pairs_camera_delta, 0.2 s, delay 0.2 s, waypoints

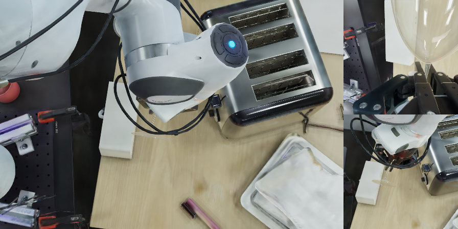R -33 -12 983, -34 25 90, 94 16 31, 10. Camera 1153, 0 -24 -97

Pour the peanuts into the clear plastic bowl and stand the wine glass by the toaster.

position x=+10 y=+25 z=+1 rotation rx=+13.5 ry=+5.2 rz=+0.8 grip=-10
